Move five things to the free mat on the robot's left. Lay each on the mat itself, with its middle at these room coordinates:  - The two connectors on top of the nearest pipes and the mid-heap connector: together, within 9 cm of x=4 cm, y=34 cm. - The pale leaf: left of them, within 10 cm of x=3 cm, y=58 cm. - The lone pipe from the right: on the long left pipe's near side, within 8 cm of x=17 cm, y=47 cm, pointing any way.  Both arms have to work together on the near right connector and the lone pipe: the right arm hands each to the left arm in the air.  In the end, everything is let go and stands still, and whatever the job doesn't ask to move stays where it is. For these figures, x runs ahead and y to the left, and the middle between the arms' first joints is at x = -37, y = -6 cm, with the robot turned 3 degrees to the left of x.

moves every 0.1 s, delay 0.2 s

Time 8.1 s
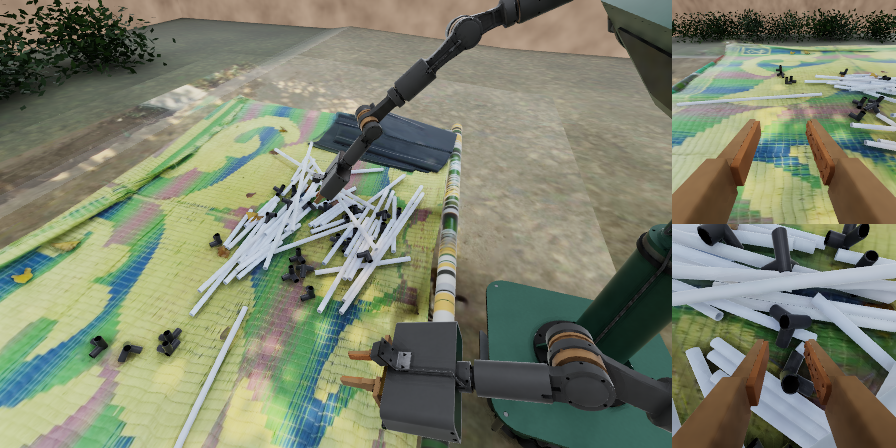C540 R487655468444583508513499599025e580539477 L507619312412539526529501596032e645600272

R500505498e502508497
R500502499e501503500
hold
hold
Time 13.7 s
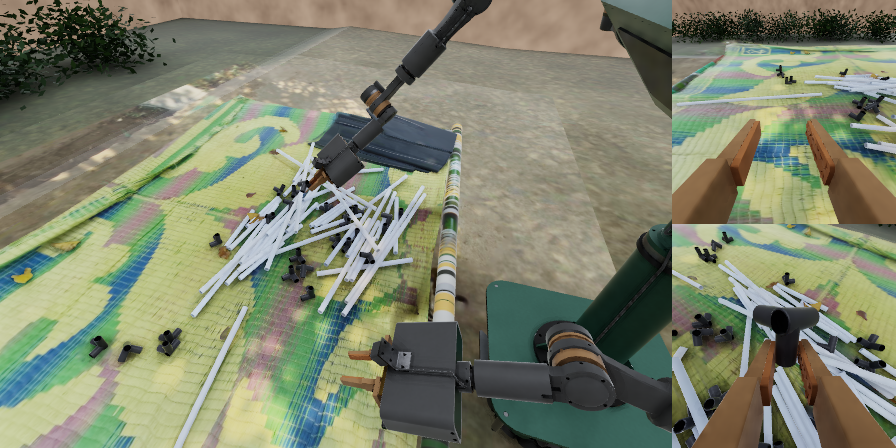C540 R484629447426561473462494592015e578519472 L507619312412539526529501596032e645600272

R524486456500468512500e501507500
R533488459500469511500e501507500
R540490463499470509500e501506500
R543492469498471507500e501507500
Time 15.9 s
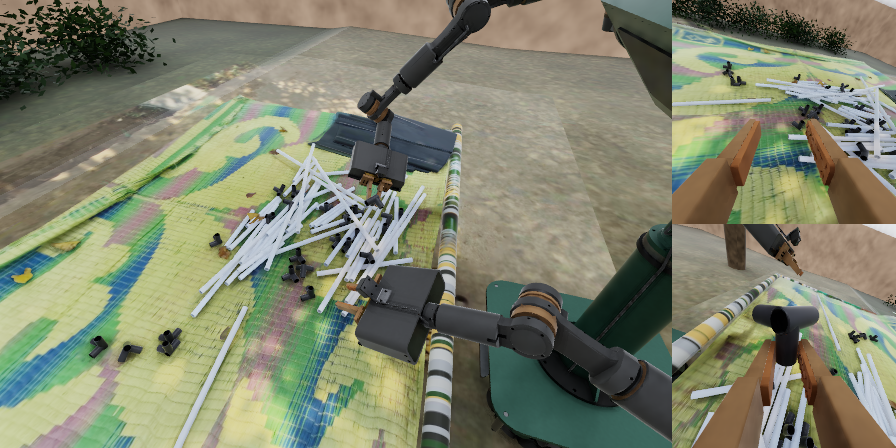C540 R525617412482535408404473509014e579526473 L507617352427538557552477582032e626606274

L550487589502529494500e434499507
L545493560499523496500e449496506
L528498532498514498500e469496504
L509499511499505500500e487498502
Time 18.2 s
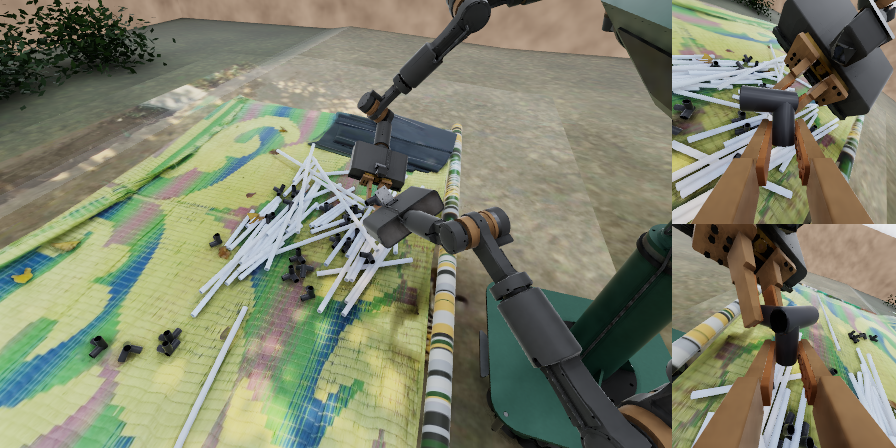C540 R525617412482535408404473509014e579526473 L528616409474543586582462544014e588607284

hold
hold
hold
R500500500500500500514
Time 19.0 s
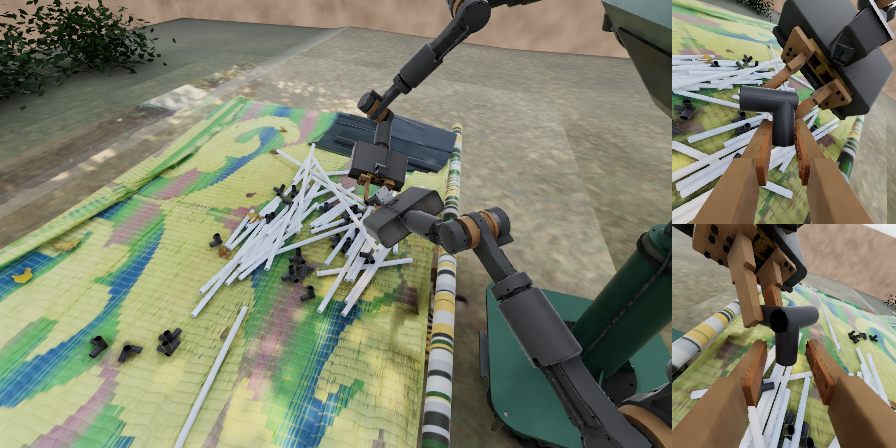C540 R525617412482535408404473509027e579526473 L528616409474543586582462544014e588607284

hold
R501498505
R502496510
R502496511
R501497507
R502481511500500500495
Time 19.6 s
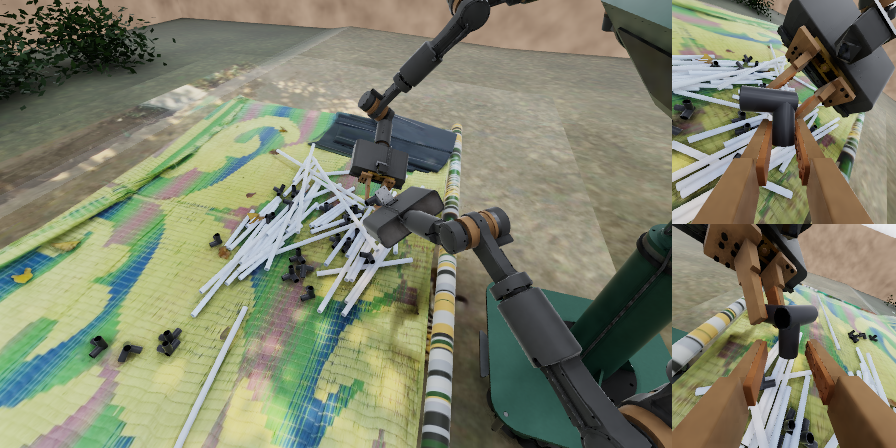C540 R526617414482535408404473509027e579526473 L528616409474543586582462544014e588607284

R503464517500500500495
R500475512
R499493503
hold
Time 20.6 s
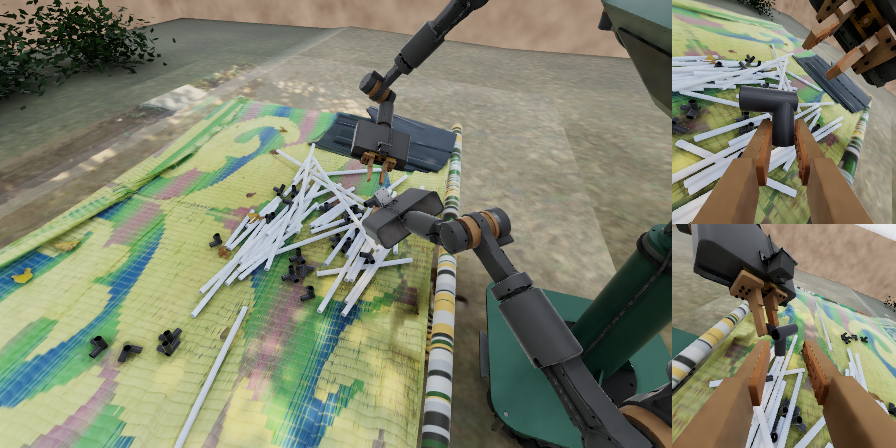C540 R526607420482535408404472509023e578516475 L527618407472546584583467546014e589607283

L483562412466501519500e522499465
L484560396461502519500e524496461
L486551388459503518500e524494460
L490538387459504517500e523491460
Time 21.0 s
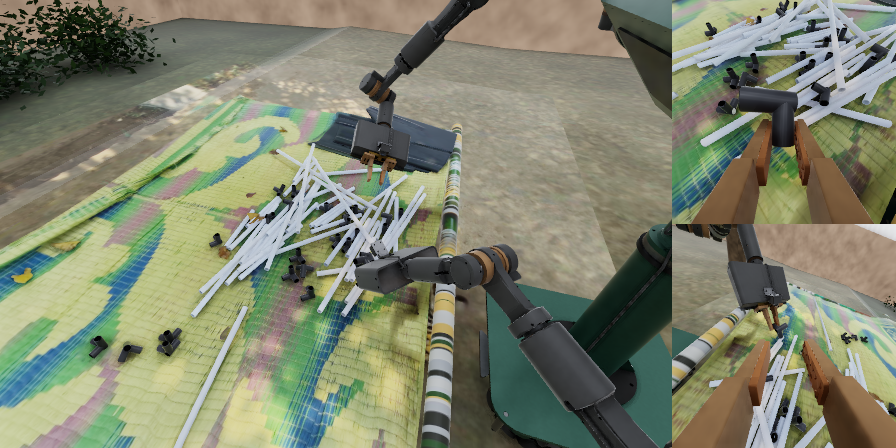C540 R526607420482535408404472509023e578516475 L520641375457569558586512550014e596607271

L494524395462505514500e521490464
L496512409467504510500e518490470
L498504431474503507500e513491478
L500500460485502504500e507494486
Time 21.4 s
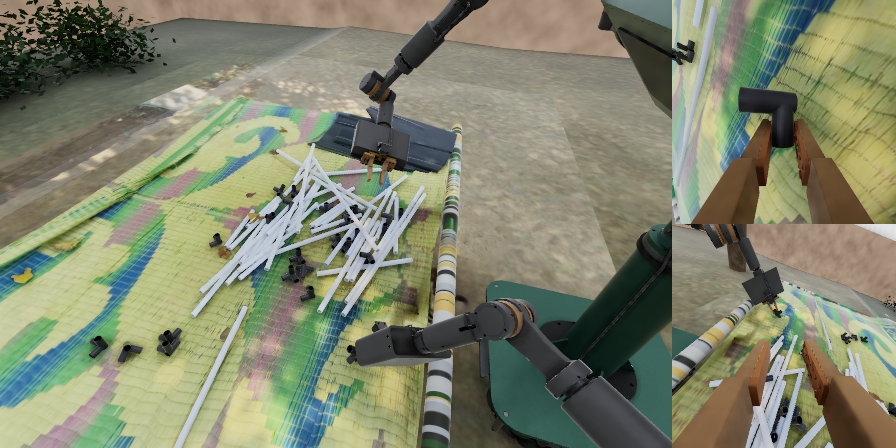C540 R526607420482535408404472509023e578516475 L515655329441579517580555524014e605604257

L501500486495501501500e503497494
L500500497
hold
hold
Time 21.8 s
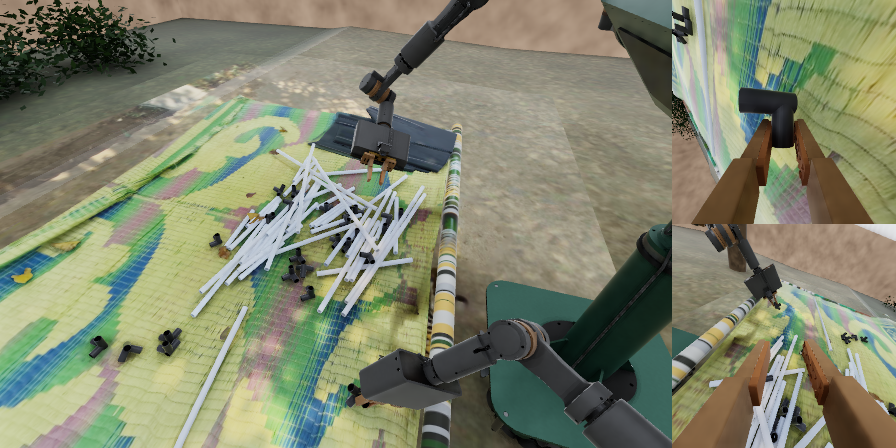C540 R526607420482535408404472509023e578516475 L515655314437578503578562511014e608602251

hold
L500502500
L500503500
L500503500
L500503500
L500503500
L500502500
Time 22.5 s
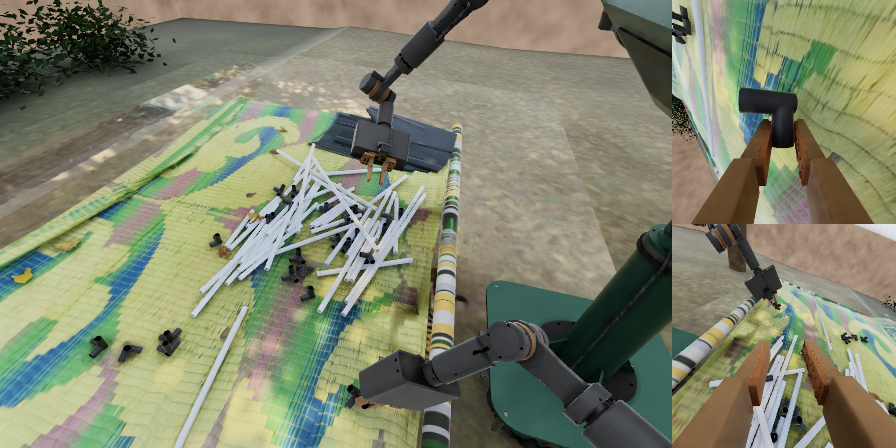C540 R526607420482535408404472509023e578516475 L514656314437578503578562510014e608602251

L501502500
L500503500
L500504500
L500503500
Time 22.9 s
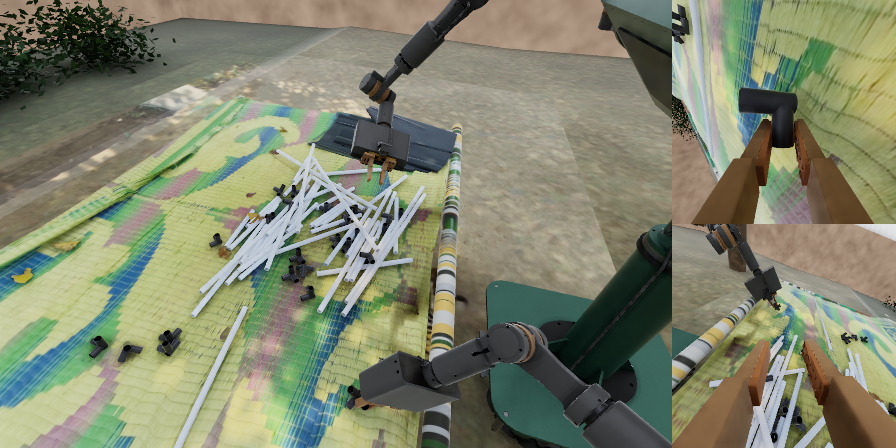C540 R526607420482535408404472509023e578516475 L515657314437578503578562510014e608602251

L500502500
L500502500
L500503500
L500503500
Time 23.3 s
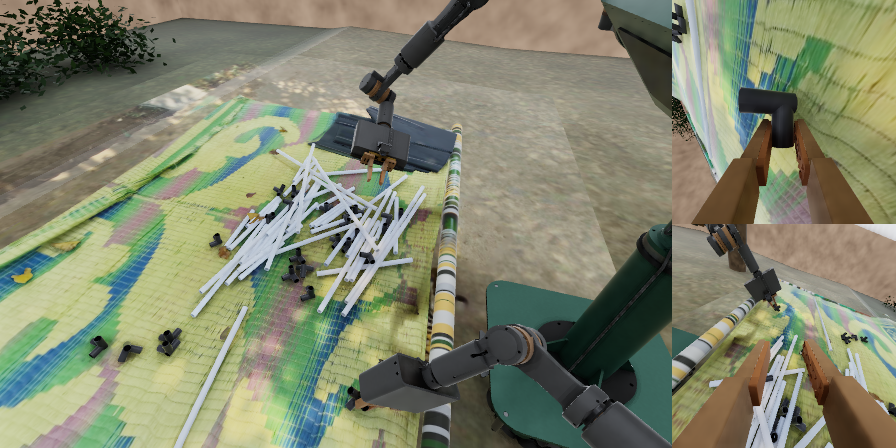C540 R526607420482535408404472509023e578516475 L515659314437578503578562510014e608602251

L500503500
L500503500
L500503500
L500503500
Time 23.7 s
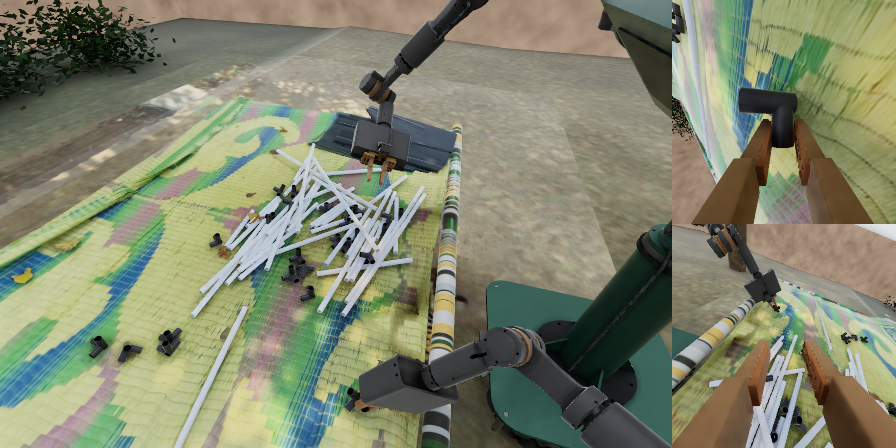C540 R526607420482535408404472509023e578516475 L515660314437578503578562510014e608602251

L500502500
L500503499
L500500500
L500500500
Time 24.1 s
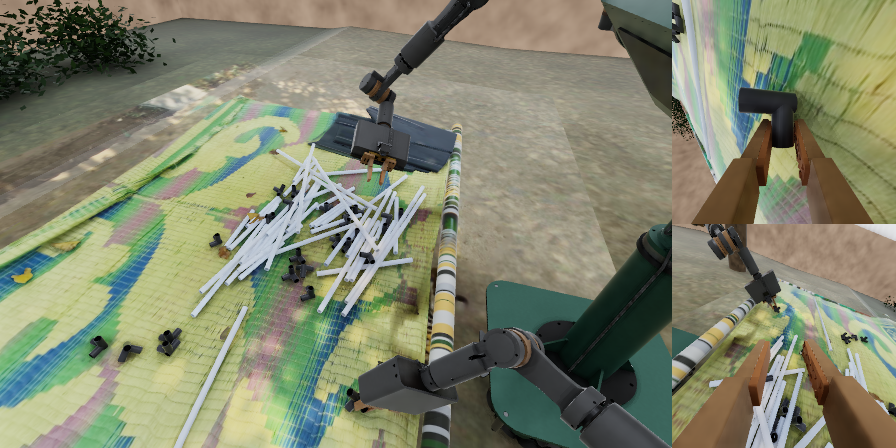C540 R526607420482535408404472509023e578516475 L514660314437577503577563510014e608602252

hold
hold
L500501500500500500517
L500500500500500500517
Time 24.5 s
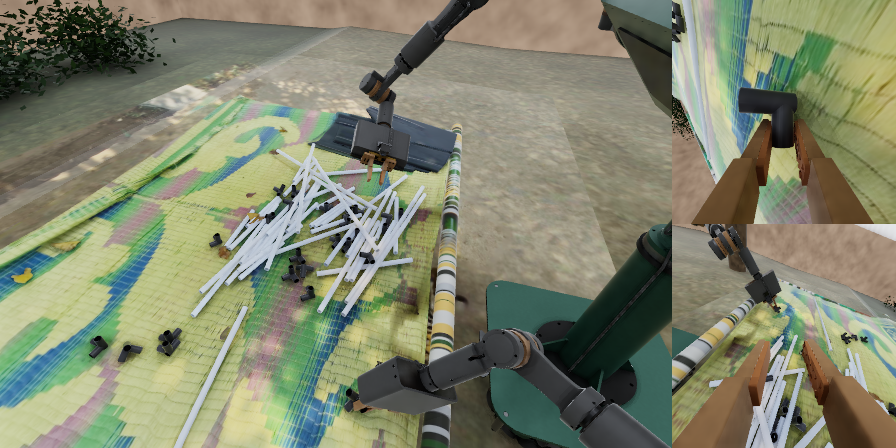C540 R526607420482535408404472509023e578516475 L514660314437577503577563511014e608602252

L500500500500500500510
hold
hold
hold
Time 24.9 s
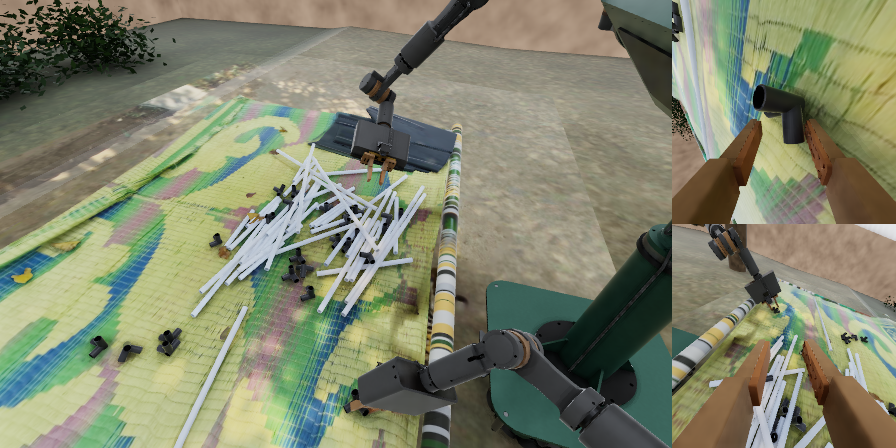C540 R526607420482535408404472509023e578516475 L514661314437578503577562510030e608602252

L504495500
L508491499
L506472500
L502454500
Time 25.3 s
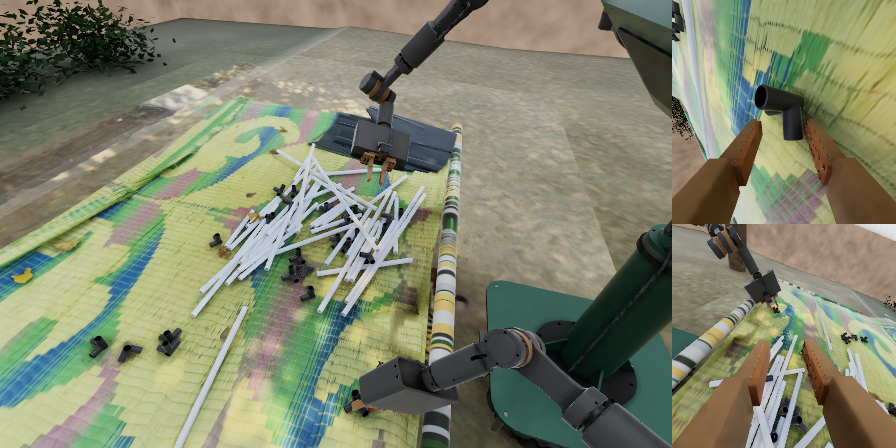C540 R526607420482535408404472509023e578516475 L515660314437578503577562511030e609602251

L499470501
L499492502
hold
hold
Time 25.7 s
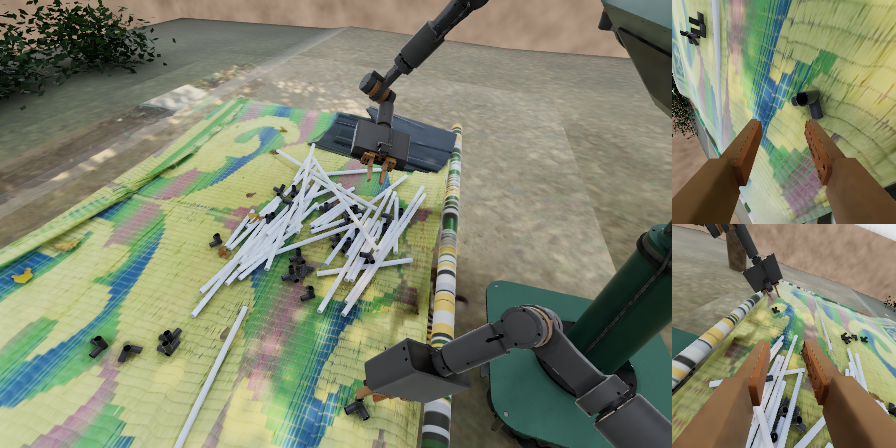C540 R526607420482535408404472509023e578516475 L516647314437578503577562511030e608601251

hold
R503505500501499498500e500501498
R511518498506498494500e501502491
R522534496512497488500e501501481
R532546498518496484500e503502472
R537554504523496483500e505503465
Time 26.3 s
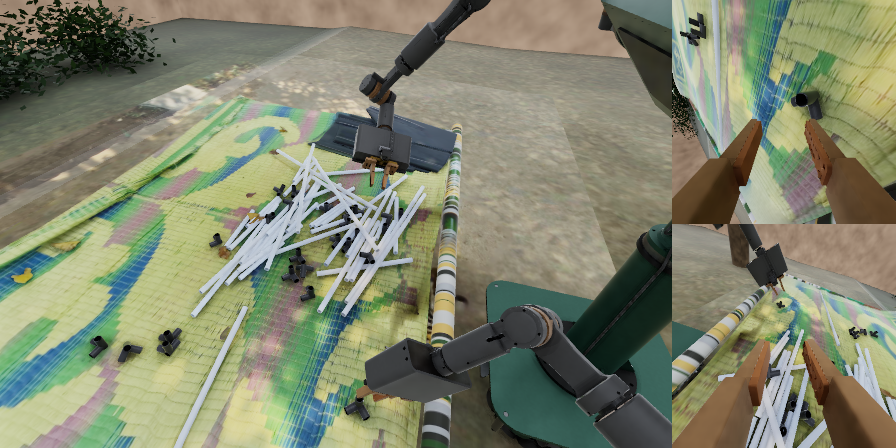C540 R530612420486542410402479505023e579516472 L516647314437578503577562511030e608601251

R538556512528497483500e507503460
R535552521531498486500e510503457
R526544529532499490500e513502456
R515534534532501495500e515502457
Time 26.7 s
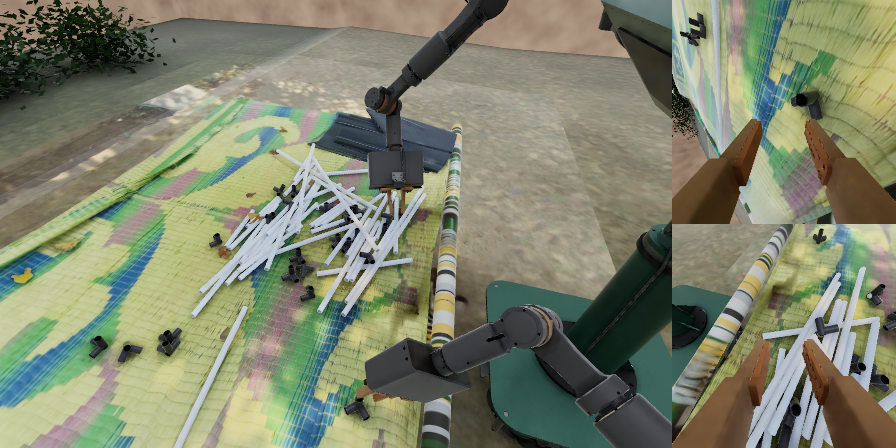C540 R545635424504574433400504499023e581518458 L516647314437578503577562511030e608601251

R504522535531501500500e517501458
R495511532528501503500e518501462
R487502526523501506500e517500468
R484496520518500508500e515500474
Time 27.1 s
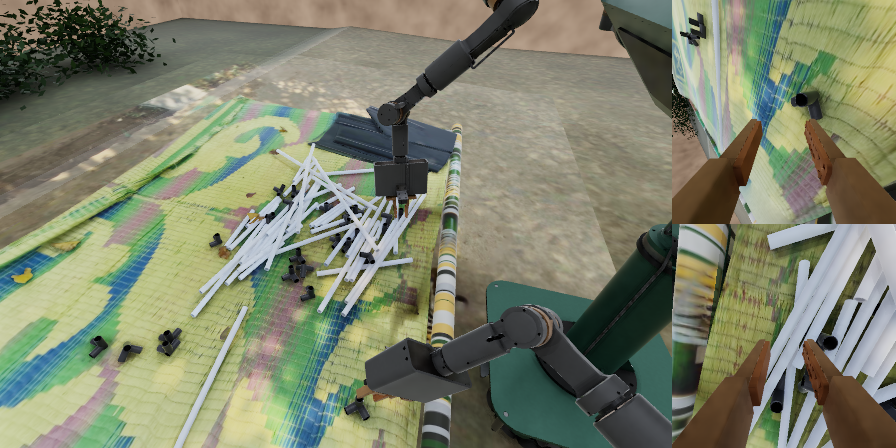C540 R549648440507596474401509505023e587518440 L516647314437578503577562511030e608601251

R485494512513500507500e512500480
R490495506507500504500e507500489
R497498501e503500496
hold
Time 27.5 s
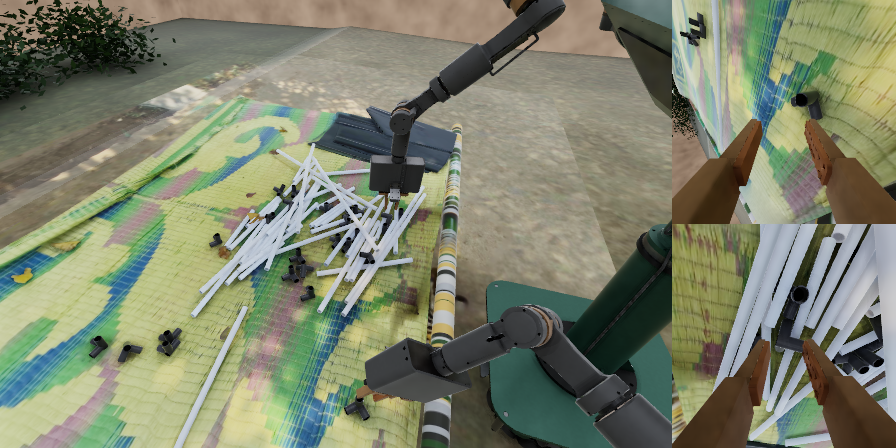C540 R543647448498600498400498507023e593518430 L516647314437578503577562511030e608601251

hold
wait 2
R500500500500499500500e500501500
R499501501500495500500e499501501
R499502501501491500500e498502503
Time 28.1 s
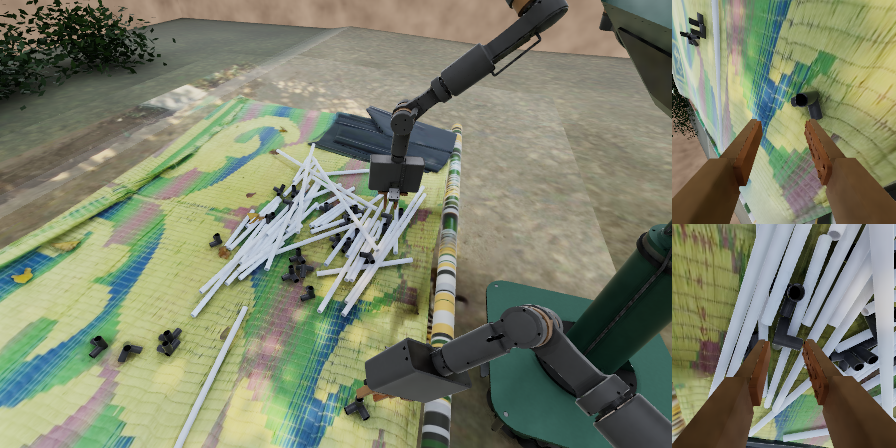C540 R543647448497600499400497506023e593518430 L516647314437578503577562511030e608601251

R499503501501487499500e498502503
R499503502500483499500e497503504
R499504503500480499500e497503505
R499504503501477499500e497503506
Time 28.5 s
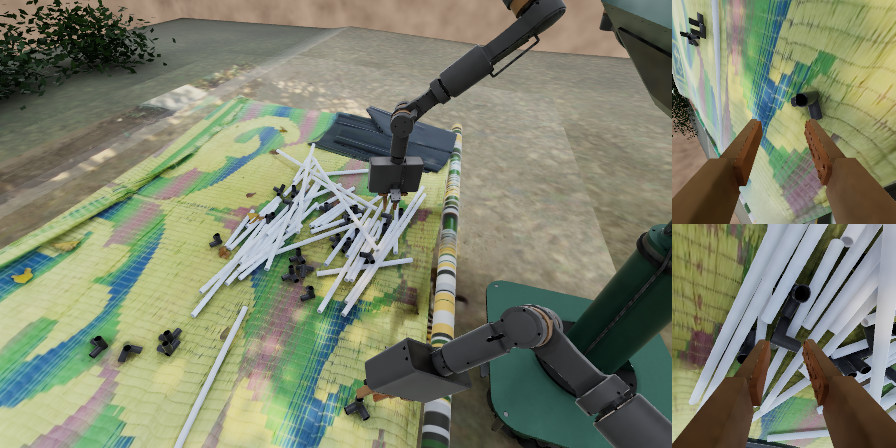C540 R543648448498600500400498494023e593519430 L516647314437578503577562511030e608601251

R498504503501475500500e497503506
R498505503500475500500e496504506
R498505504500475499500e496505507
R498505504500474499500e496505507
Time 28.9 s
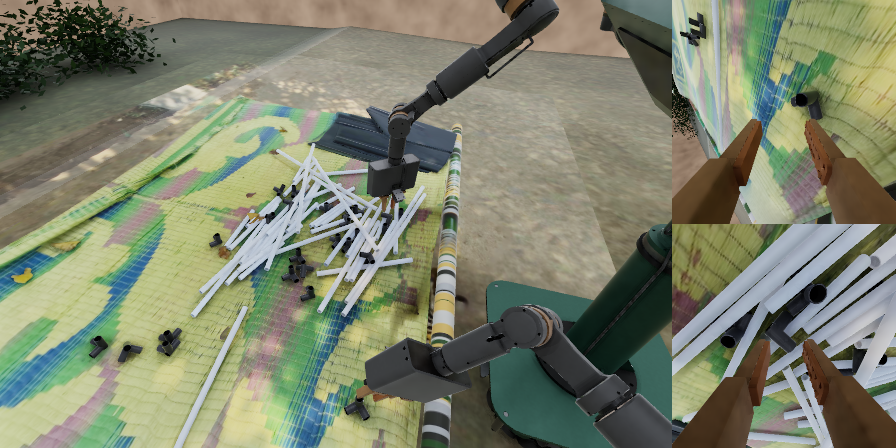C540 R542649450499600500409499460023e591520432 L516647314437578503577562511030e608601251

R498505504500474499500e496504507
R498504504500475500500e497504506
R498504504500477500500e497503506
R498504503501480499500e497503506
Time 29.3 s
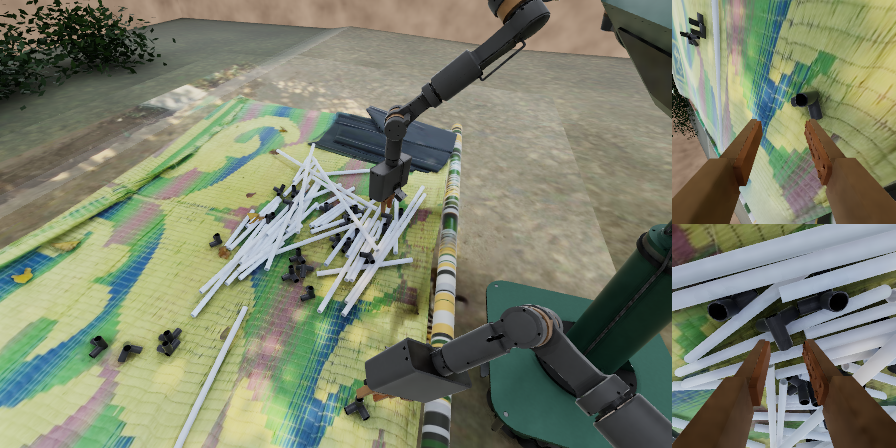C540 R541651451500600500432500427023e590522435 L516647314437578503577562511030e608601251

R498504503500482499500e498503505
R499503502500485500500e498502503
R500502502500490500500e499501502
R500501501500495500500e499501501
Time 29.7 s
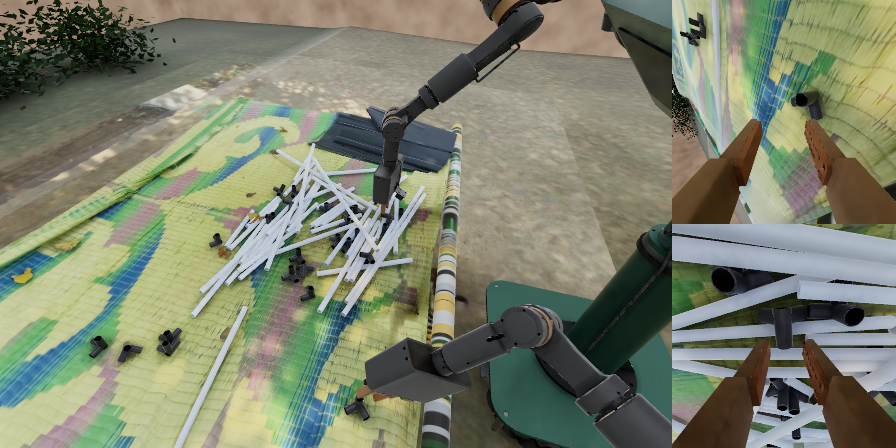C540 R540653453501600500461500408023e589524438 L516647314437578503577562511030e608601251

Re500500501
hold
hold
hold
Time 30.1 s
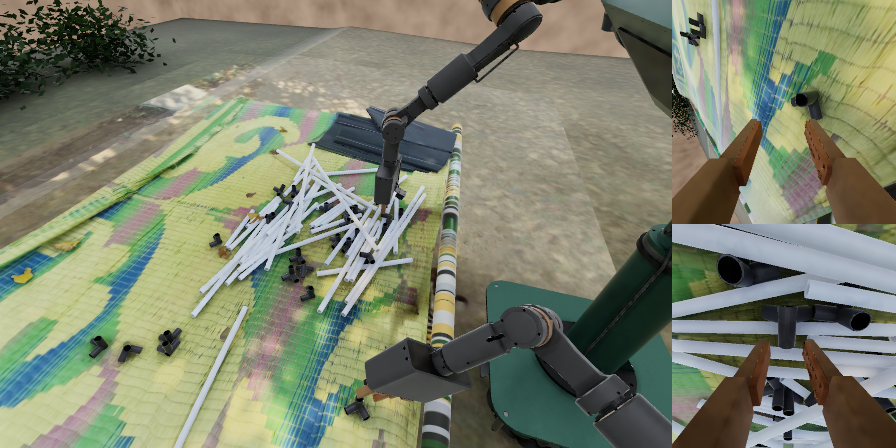C540 R540653453501600500467500406023e588524438 L516647314437578503577562511030e608601251

hold
R500501500
R500502500
R500503500
R500503500
R500503500500499500500
R500503500
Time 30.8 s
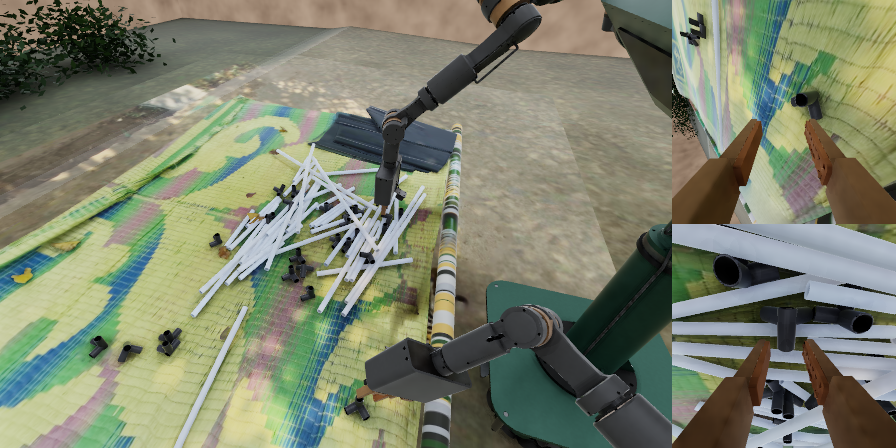C540 R540654453501600500467500406023e588524439 L516647314437578503577562511030e608601251

R500503500
R500503500
R499503500
R500503500
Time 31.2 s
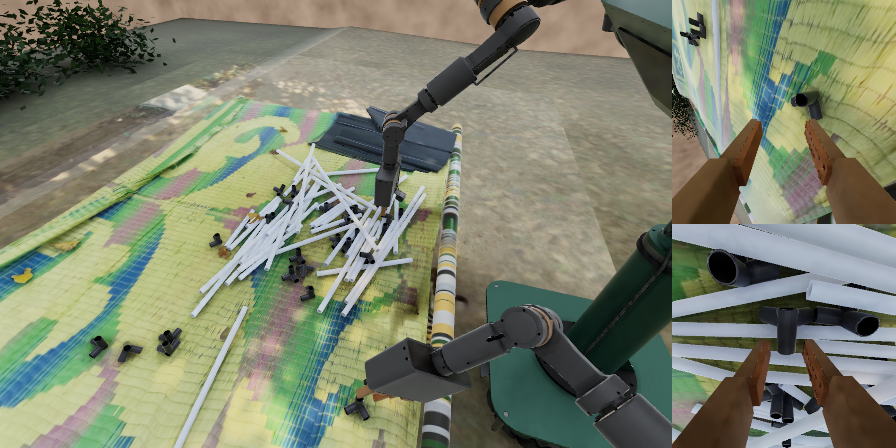C540 R540655453501600500468500405023e588526439 L516647314437578503577562511030e608601251

R500503499
R500503500
R500503500
R500503500
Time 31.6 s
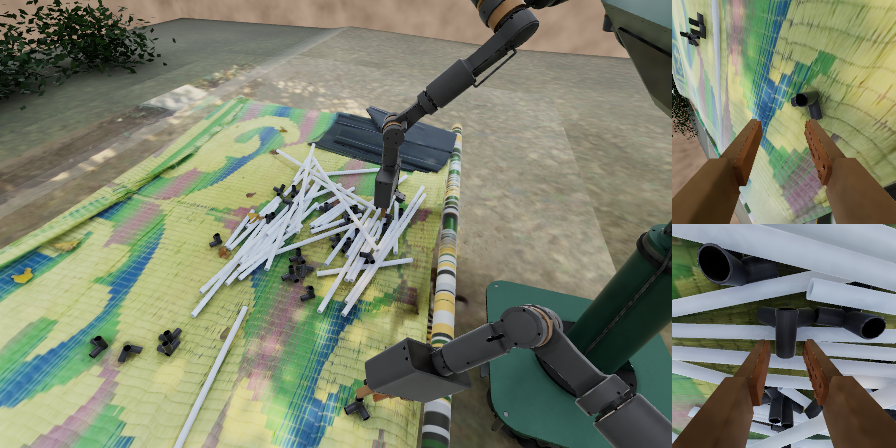C540 R540657453501600500468500405023e588527439 L516647314437578503577562511030e608601251

R500503500
R500503500
hold
R500502500
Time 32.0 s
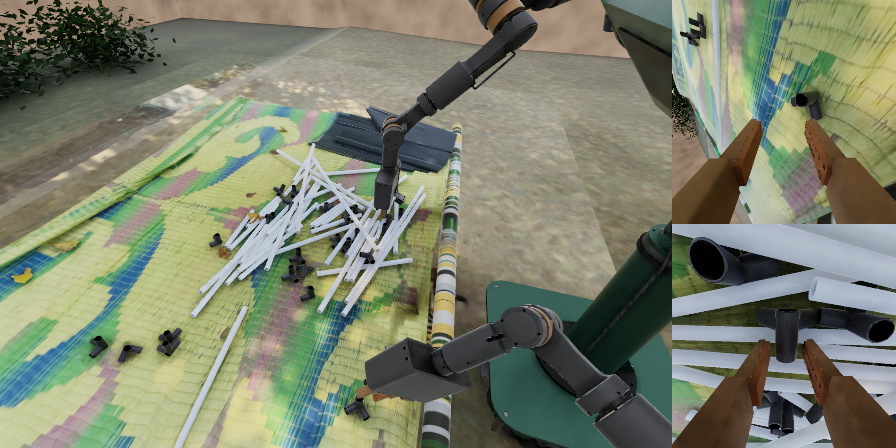C540 R540658453501600500468500405023e588528440 L516647314437578503577562511030e608601251

R499503500
R500502500
hold
hold
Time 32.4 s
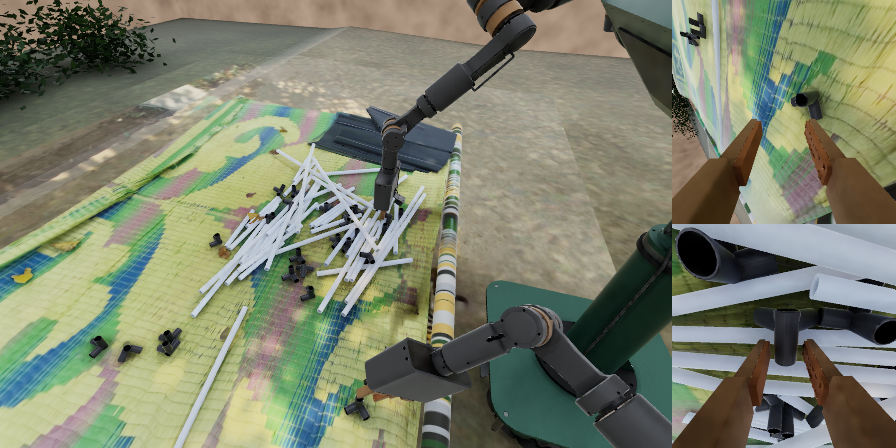C540 R540659453501600500468500405023e588529440 L516647314437578503577562511030e608601251

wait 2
R500500500499500500487
R500500500500500500487
R500500500500500500494
R500500500500500500495
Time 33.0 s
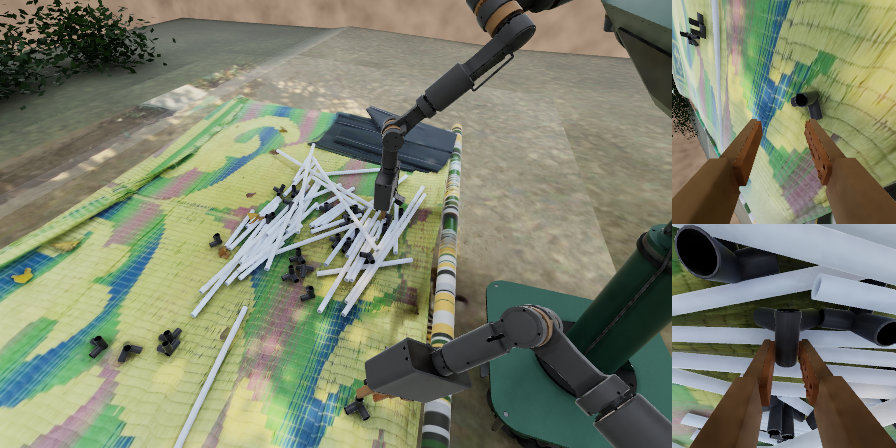C540 R540659453501600500468500405015e588529440 L516647314437578503577562511030e608601251

R500500500500500500495
R500500500500500500495
R500485500500500500504
R500471500
